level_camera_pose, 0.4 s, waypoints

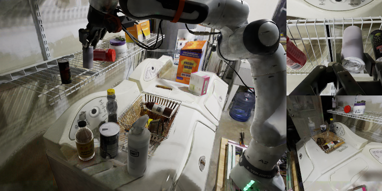R -206 198 674, -43 87 24, -46 2 -89, 42. Camera 634, 3 52 85, 100 -5 0
R449550418457587524454502411042

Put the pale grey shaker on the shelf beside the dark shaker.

R439556422459589520457500410002
